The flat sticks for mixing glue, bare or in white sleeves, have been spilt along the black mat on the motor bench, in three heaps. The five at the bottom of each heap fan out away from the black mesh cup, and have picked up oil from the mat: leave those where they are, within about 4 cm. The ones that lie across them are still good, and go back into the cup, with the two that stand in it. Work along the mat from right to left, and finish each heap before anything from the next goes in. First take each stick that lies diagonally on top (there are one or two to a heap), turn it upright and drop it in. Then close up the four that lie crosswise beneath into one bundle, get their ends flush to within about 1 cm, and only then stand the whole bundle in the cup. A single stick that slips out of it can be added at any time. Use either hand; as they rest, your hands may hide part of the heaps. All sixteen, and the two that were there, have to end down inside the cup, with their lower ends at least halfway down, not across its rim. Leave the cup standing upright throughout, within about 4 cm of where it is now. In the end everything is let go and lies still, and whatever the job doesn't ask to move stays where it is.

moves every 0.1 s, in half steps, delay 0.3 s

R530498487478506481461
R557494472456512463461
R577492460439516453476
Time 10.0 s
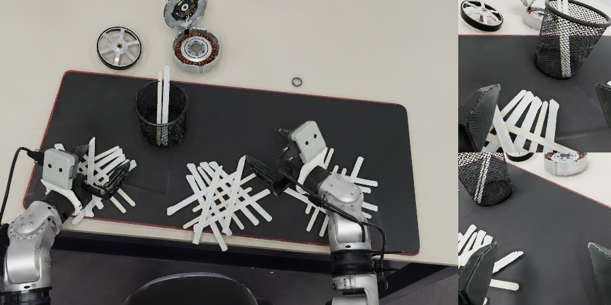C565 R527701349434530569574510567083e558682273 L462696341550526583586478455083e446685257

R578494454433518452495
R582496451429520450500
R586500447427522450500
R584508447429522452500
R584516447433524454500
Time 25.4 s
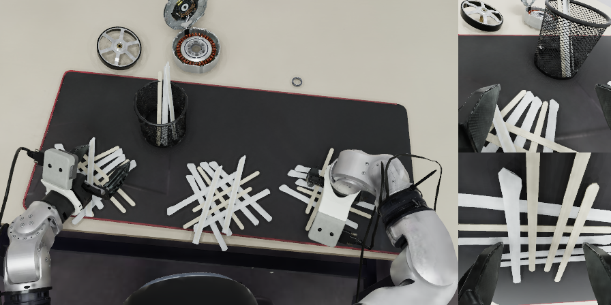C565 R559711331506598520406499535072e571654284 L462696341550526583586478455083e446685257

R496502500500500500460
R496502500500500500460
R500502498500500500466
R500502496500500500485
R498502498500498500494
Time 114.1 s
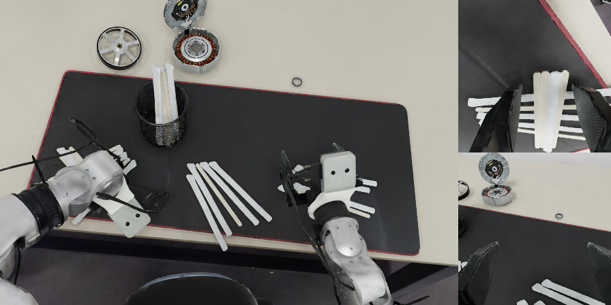C565 R543680338482520596598499518082e567681252 L460712325488599512427500432043e437648285

L498502498500500500495
L498502498500500500495
L498502500500500500493
L500502500500500500493
L500502498500500500493
L500502498500502500493
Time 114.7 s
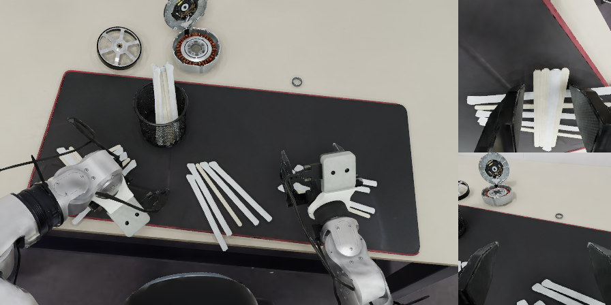C565 R543680338482520596598499518082e567681252 L460712325488599513428500431037e437648285

L500500500500500500493
L502502498500500500493
L502500498498500500494
L502500500498500500495
L502500500500502500495
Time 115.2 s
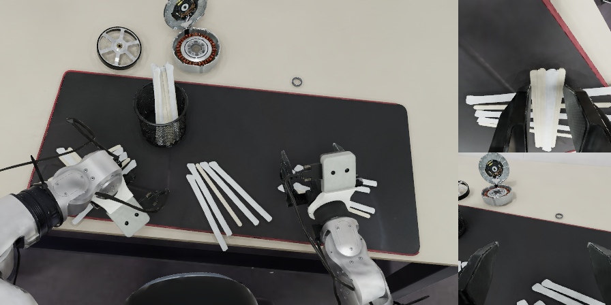C565 R543680338482520596598499518082e567681252 L460712325488599513428500431026e437648285

L502492500500502500506
L502484500
L498464500
L500446502
L500458502
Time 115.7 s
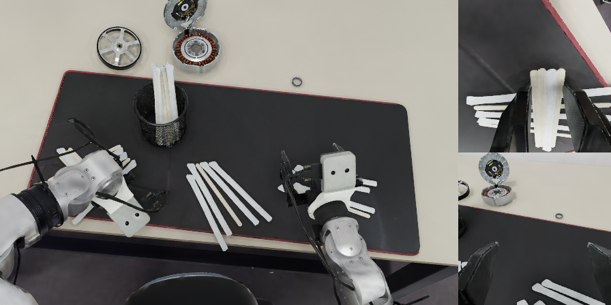C565 R543680338482520596598499518082e567681252 L460712325488599513427500432026e437647285

L502478500
L500492500
L500494502
L500494504
L500494504
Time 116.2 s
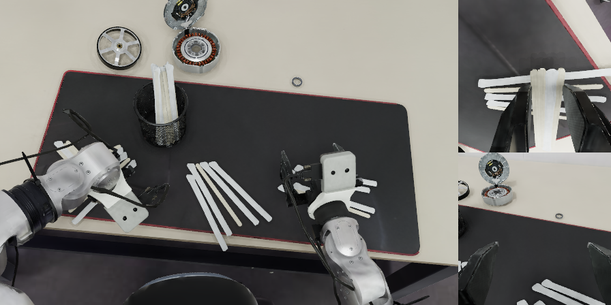C565 R543680338482520596598499518082e567681252 L460706325489599513427500432026e436645285

L500496502
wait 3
L502472518504476480500
L506446535507452458500
L511428547510436443500
L512424552511430439500
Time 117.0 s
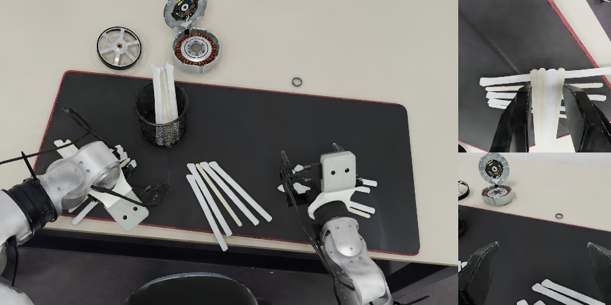C565 R543680338482520596598499518082e567681252 L461704325491599513429503430026e436644284

L514422554511430439500
L512422554511430439500
L510422553511430439500
L508422553511430439500
L506424551509430439500
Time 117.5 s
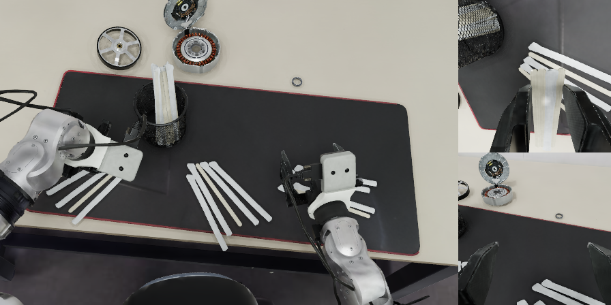C565 R543680338482520596598499518082e567681252 L463688337524594524480529406026e433642282

L504424551509430439500
L504424551509430439500
L506426551509432439500
L504426551509432439500
L502426551509430439500
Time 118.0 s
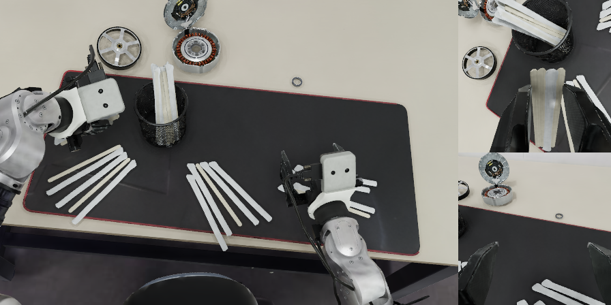C565 R543680338482520596598499518082e567681252 L466670349543574551544532416026e434642282

L501426548507430440500
L501426546507432440500
L511444542505444452500e560524539
L526456537506456460500e566522536
L543482529504472480500
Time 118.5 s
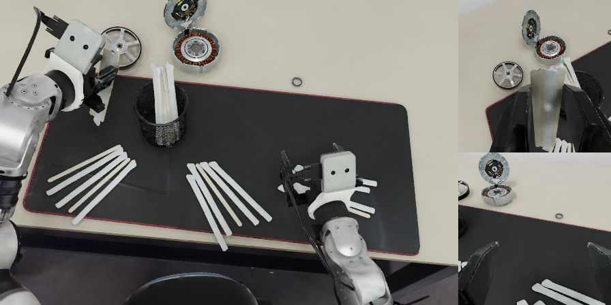C565 R543680338482520596598499518082e567681252 L467653362537550578589505454026e440645287

L556498524503482492500
L559522517502494500500
L549536511
L524560501504496504500
L517574492505500507500
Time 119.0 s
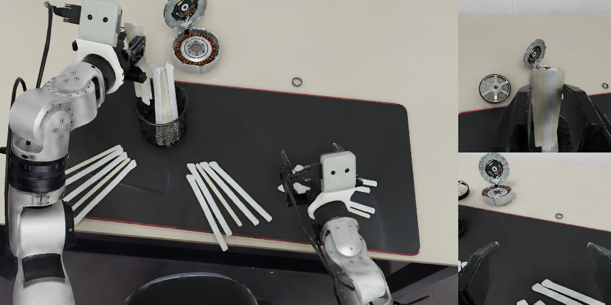C565 R543680338482520596598499518082e567681252 L479650368531543585595487471026e452651293

L511572487507502507500
L513564487508502505500
L515554488508502505500
L515544490508504505500
L515520494508504505500
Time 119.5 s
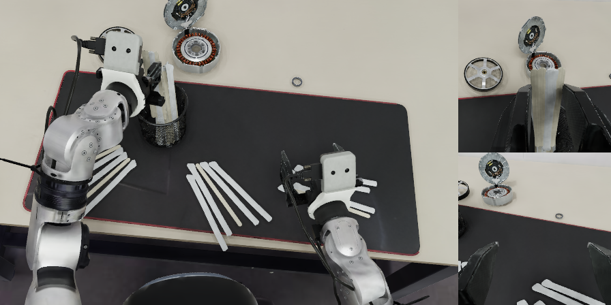C565 R543680338482520596598499518082e567681252 L480668366528545585596488475026e454661290

L514504498506504503500
L512496499506504503500
L512498497
L512500497504504504517
L510498497502502504517
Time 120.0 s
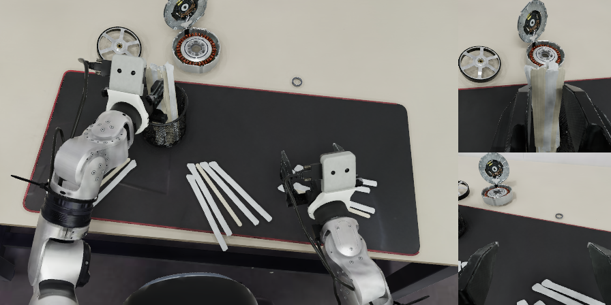C565 R543680338482520596598499518082e567681252 L481674365527543586596489475026e454667287

L508498499502502502510
L506498499
L504498500
hold
hold
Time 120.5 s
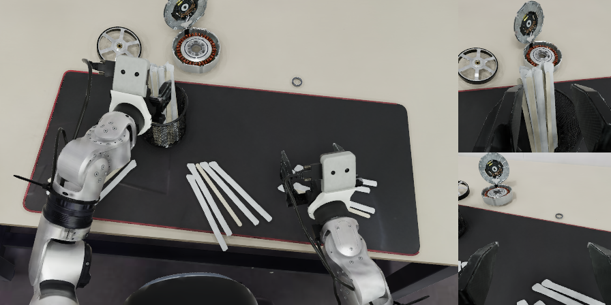C565 R543680338482520596598499518082e567681252 L482674365528543586596490473041e454667287

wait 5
L489492469
L479482439
L467484418506500501540
L459488417510498501540
L447504420518494502526
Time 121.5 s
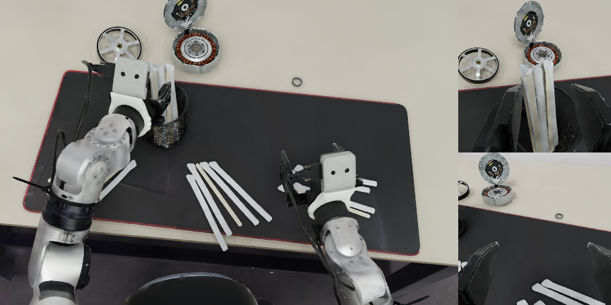C565 R543680338482520596598499518082e567681252 L481673361528543586596490474041e452670283

L440512423522492502507
L434516424528490503500
L436510428530488503500
L431510430532488504500
L431510430532488504500
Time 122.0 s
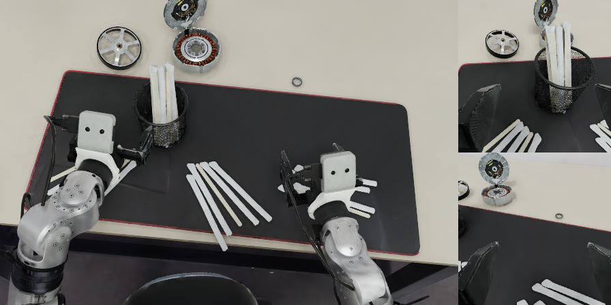C565 R543680338482520596598499518082e567681252 L467678343521536591598495479082e444680266

L455498457524492503500
L482484484518498502500
L496484500508500503500
L494500495
L494506495
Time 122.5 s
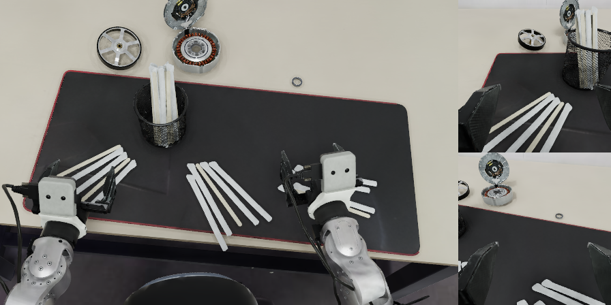C565 R543680338482520596598499518082e567681252 L456680331514519597599499486082e440683242

L495506493
L496506496
L498504496
hold
hold
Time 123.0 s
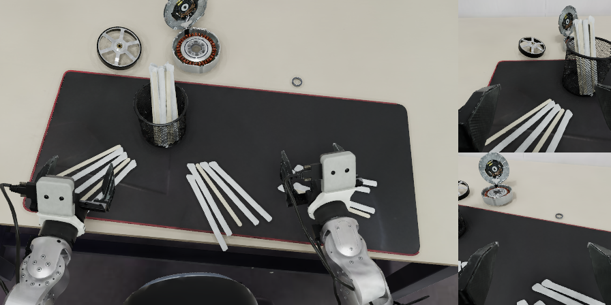C565 R543680338482520596598499518082e567681252 L456680331514519597599500486082e440683242

hold
hold
hold
hold
hold
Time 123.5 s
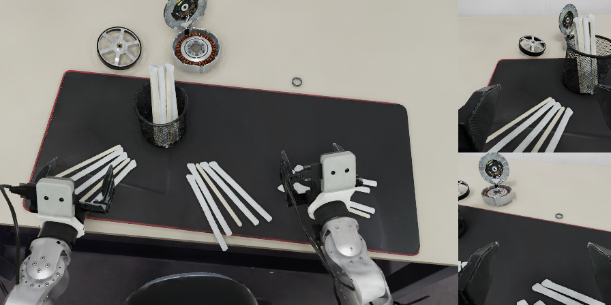C565 R543680338482520596598499518082e567681252 L456680330514519597599500486082e440683242

hold
hold
hold
hold
hold
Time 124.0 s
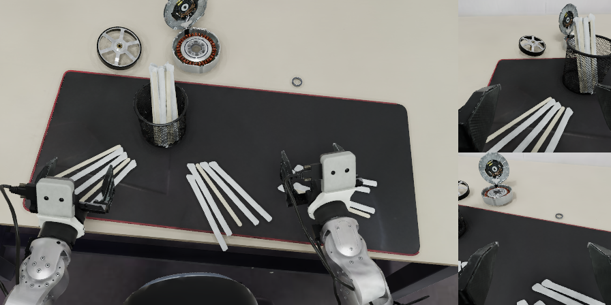C565 R543680338482520596598499518082e567681252 L456680330514519597599500486082e440683242

hold
hold
hold
hold
hold
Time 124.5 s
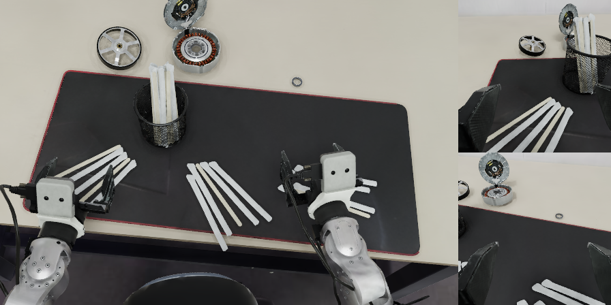C565 R543680338482520596598499518082e567681252 L456680330514519597599500486082e440683242

done
